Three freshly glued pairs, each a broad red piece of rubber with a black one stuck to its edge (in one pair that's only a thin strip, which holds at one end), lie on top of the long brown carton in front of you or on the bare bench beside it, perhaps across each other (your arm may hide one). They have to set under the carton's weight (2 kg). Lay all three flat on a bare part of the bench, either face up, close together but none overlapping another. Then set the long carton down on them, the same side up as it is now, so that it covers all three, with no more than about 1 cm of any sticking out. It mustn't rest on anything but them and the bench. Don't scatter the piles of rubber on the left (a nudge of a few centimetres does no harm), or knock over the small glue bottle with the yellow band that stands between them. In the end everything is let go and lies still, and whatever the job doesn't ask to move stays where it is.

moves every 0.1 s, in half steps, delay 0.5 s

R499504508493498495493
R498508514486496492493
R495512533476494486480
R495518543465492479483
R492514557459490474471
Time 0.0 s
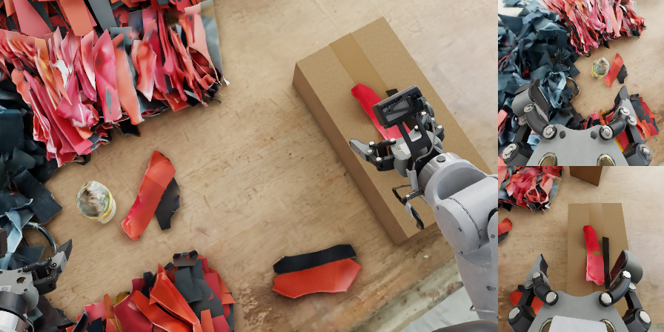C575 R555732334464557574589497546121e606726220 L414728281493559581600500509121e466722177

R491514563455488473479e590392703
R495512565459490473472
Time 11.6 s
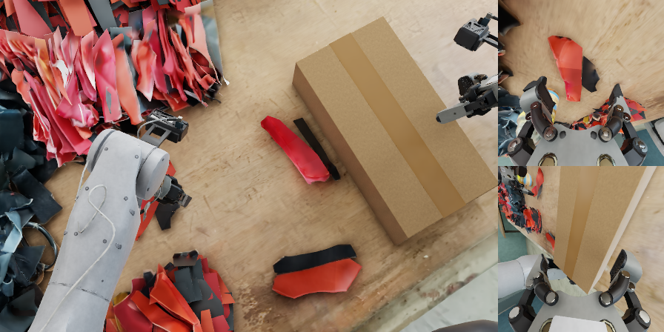C575 R583742342430572495556559558120e641678270 L458768310503600508592501461104e442687231

L492536493501520498500
L489550489499512502500
L495552491
L500540494
L500528496
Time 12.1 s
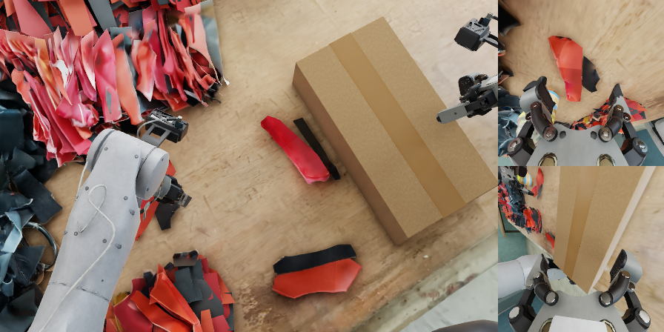C575 R583742342430572495556559558120e641678270 L458769311504600509591500459104e442687231

L499516497500500500461
L500508496500500500461
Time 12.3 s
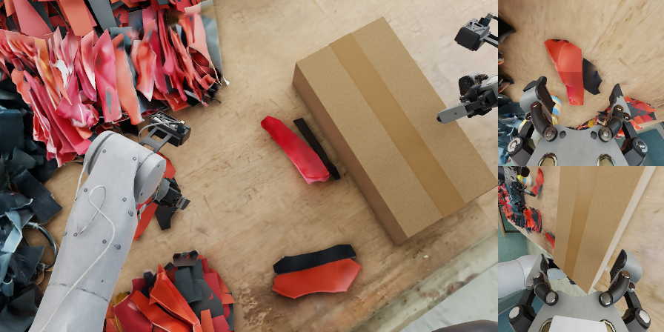C575 R583742342430572495556559558120e641678270 L457772310505599509588500453104e442688231

L500502496497500501473
L500502496497500501479
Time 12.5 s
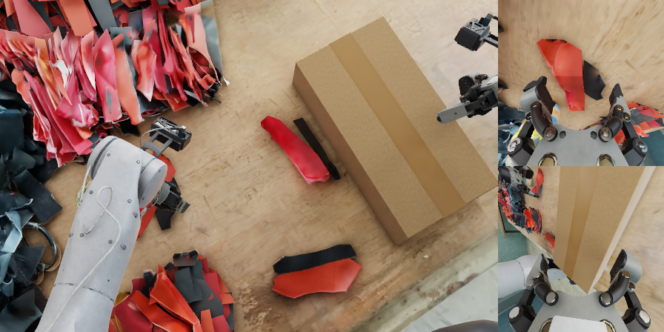C575 R583742342430572495556559558120e641678270 L457777310504600509588501453104e444689231

L499486497500500500479
L499470497500500500479
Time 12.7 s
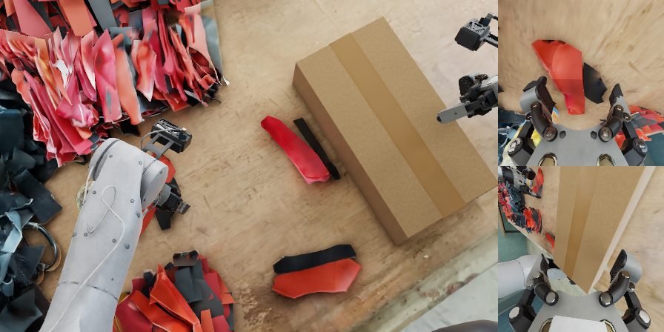C575 R583742342430572495556559558120e641678270 L457779310504600509588501453098e445689232

L504446500
L512430503
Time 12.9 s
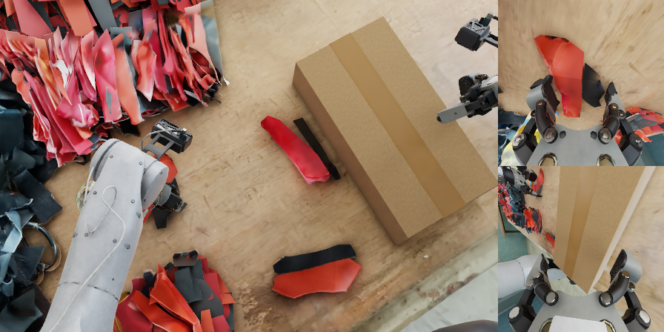C575 R583742342430572495556559558120e641678270 L457779310504599509588501453087e446689232

L517436507
L517452505
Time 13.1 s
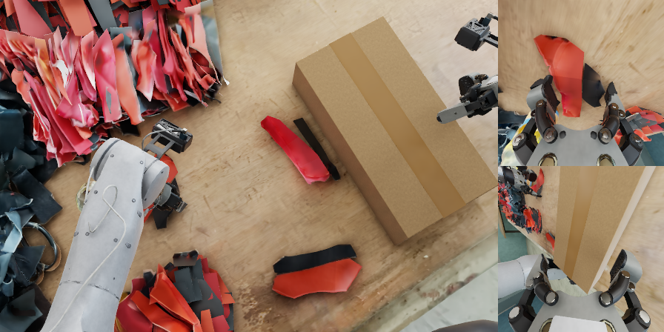C575 R583742342430572495556559558120e641678270 L457778310504600509588500452087e445689231

L510476502
L503490503
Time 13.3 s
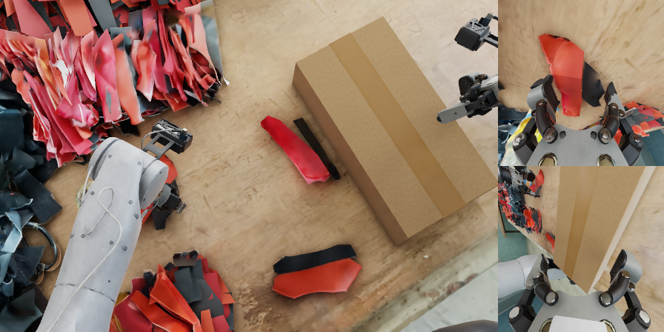C575 R583742342430572495556559558120e641678270 L457774309504600507588500452086e443688231

Le495490502
Le495490502
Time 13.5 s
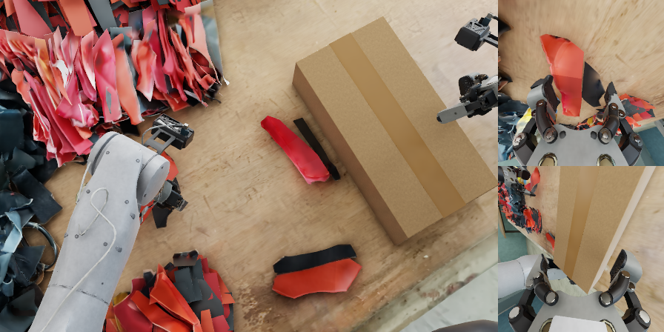C575 R583742342430572495556559558120e641678270 L459769309504600508588500452086e441687230

L494496500
L496498500
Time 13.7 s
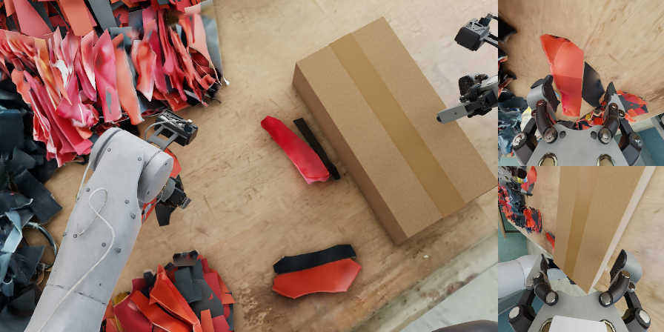C575 R583742342430572495556559558120e641678270 L461765309504600508588500452086e440686230

hold
hold
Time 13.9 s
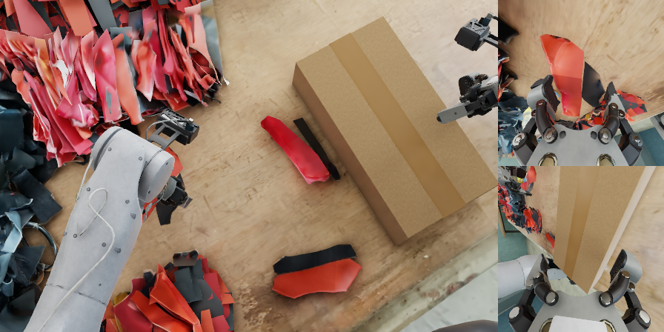C575 R583742342430572495556559558120e641678270 L461764309504600508588500452086e440686230

hold
hold
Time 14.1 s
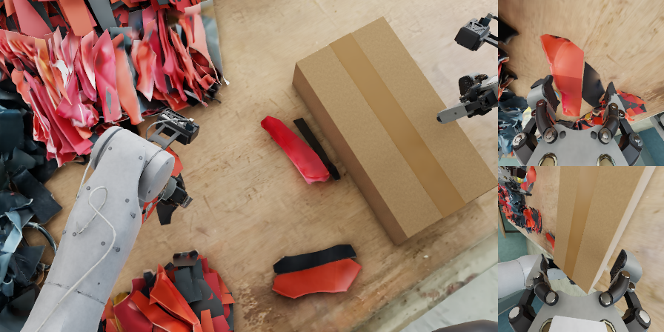C575 R583742342430572495556559558120e641678270 L461764309504600508588500452086e439685230

hold
hold
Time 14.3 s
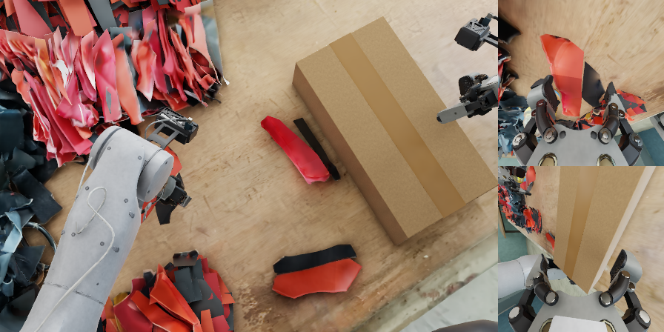C575 R583742342430572495556559558120e641678270 L461764310504600509588501452086e439685230

L515500500500494500490
L532500500500488500490
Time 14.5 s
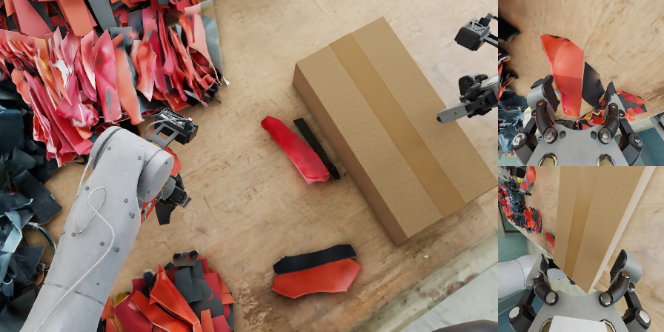C575 R583742342430572495556559558120e641678270 L460764309504600508588501452086e439685230

L572500497500482500490
L597502495500476500490
L623502494499472497490
L632504496499466497490e558510526
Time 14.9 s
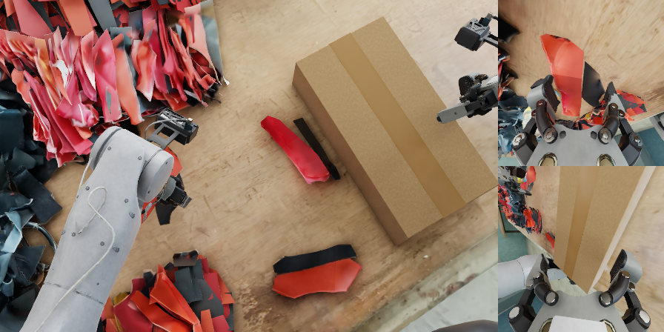C575 R583742342430572495556559558120e641678270 L460764310504600509589501454086e439685230

L640502495501466498490e568508530
L634502494500466500490
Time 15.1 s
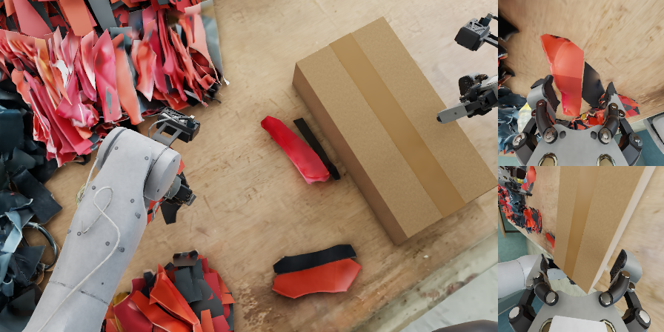C575 R583742342430572495556559558120e641678270 L464764310502600509592501460086e441686231

L627506496500464500490
L620514493498466499490
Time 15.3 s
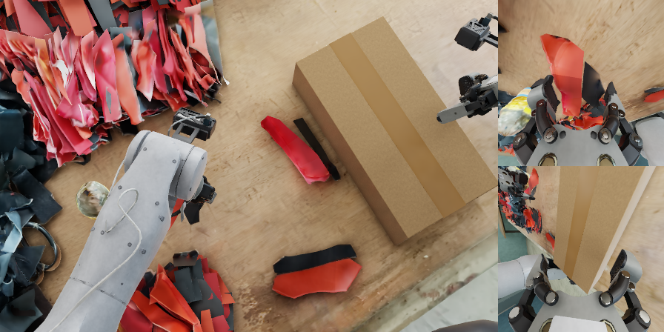C575 R583742342430572495556559558120e641678270 L474764309501600509595502470086e445687233

L580538494499480497490
L547558496
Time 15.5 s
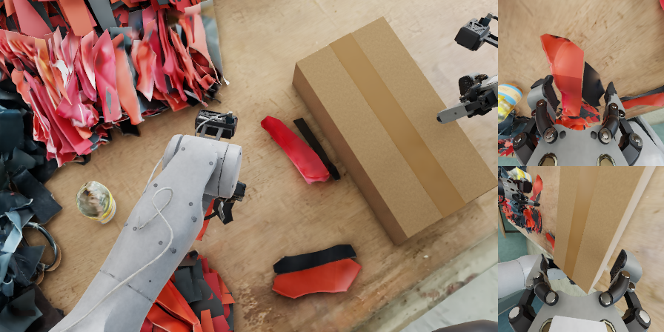C575 R583742342430572495556559558120e641678270 L491764309500600509599501488086e453689236

L516560493
L511548494
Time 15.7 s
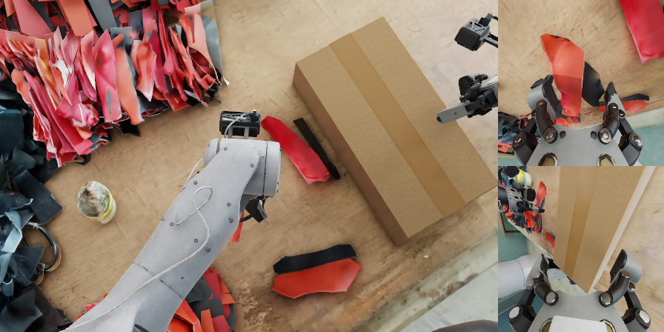C575 R583742342430572495556559558120e641678270 L501764309499600510600501499086e459689238

L504534495
L505526493
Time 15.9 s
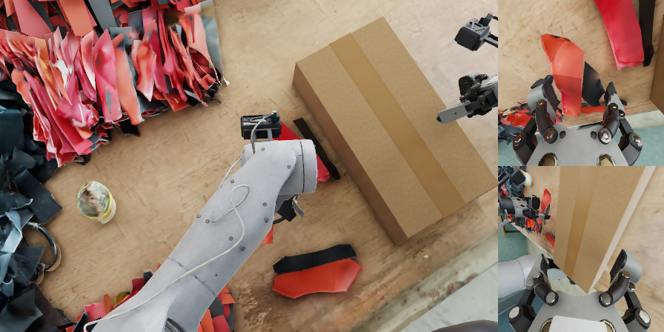C575 R583742342430572495556559558120e641678270 L511766309498600510600501509086e467691239

L506514496500500500514
L506504496500500500515
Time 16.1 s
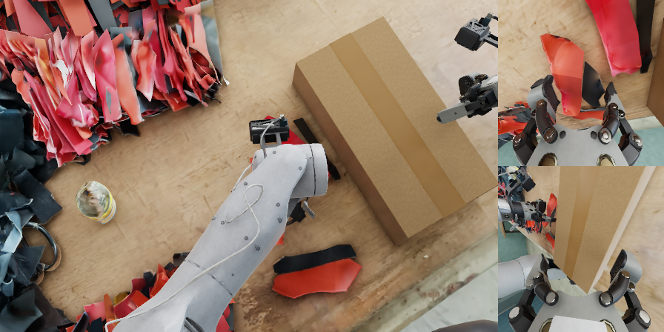C575 R583742342430572495556559558120e641678270 L514772309498599510599500511086e473692239

L506502496498502499512
L505500498
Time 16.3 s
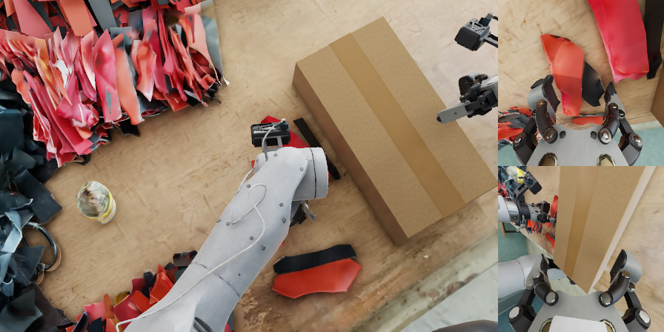C575 R583742342430572495556559558120e641678270 L514776309498600510599501511086e475693239

L503500497
L504498500
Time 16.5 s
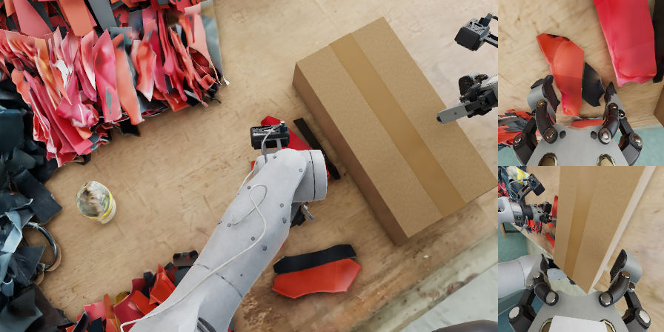C575 R583742342430572495556559558120e641678270 L514778309498600510599501512086e476694238

hold
hold
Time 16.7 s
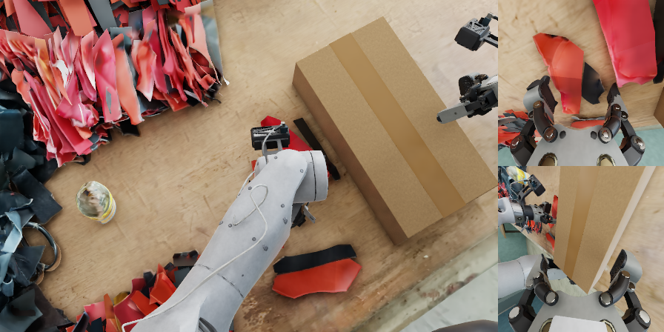C575 R583742342430572495556559558120e641678270 L515779308498600510599501512097e476694238

hold
L500478500
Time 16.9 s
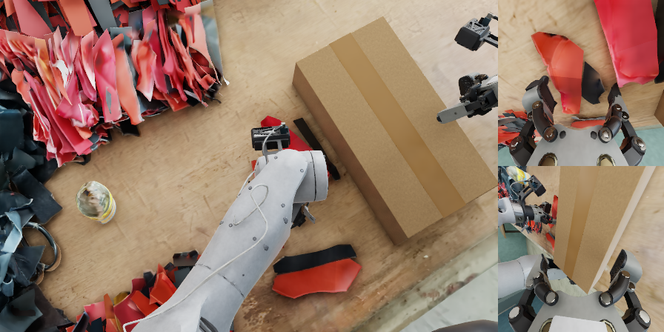C575 R583742342430572495556559558120e641678270 L515779308498600509599501512099e477694238

L500454500
L506420507510500497500
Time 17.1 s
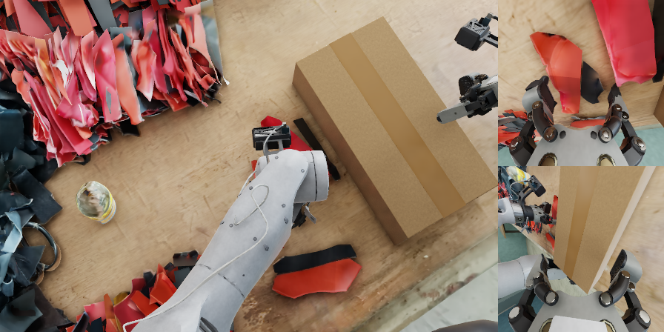C575 R583742342430572495556559558120e641678270 L515779308498600509599500511099e477694238

L513402510515502495500
L533410514533506483505
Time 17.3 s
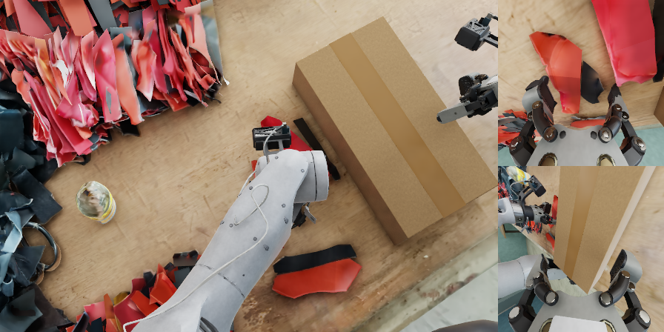C575 R583742342430572495556559558120e641678270 L515779308499600509599500511099e477694238

L547424517549508475505
L562444506553510472508
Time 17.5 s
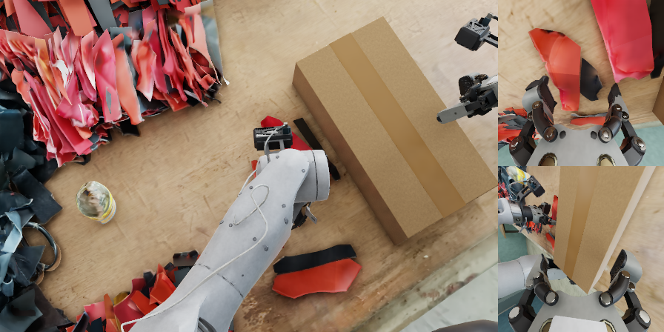C575 R583742342430572495556559558120e641678270 L516776307499600508599500511099e475693238

L573450506551510471505
L576462505551510471507
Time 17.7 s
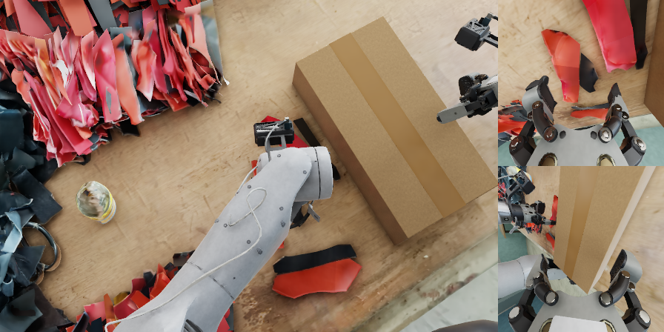C575 R583742342430572495556559558120e641678270 L517767308500599511599499511099e470693238

L571474505551510471505e521574411
L575484503549510470507e535568410
